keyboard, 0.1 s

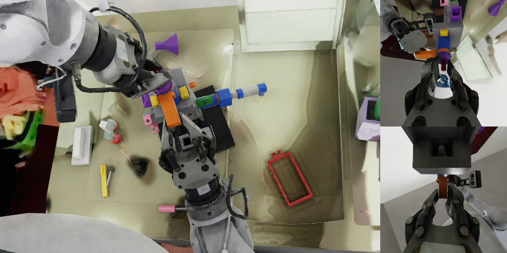R -164 589 228, -17 -71 68, -96 -3 -28, 20. L -181 540 284, 35 93 8, -24 1 97, 14. Camera 847, -21 92 34, 97 23 0

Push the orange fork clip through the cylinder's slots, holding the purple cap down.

R> z9
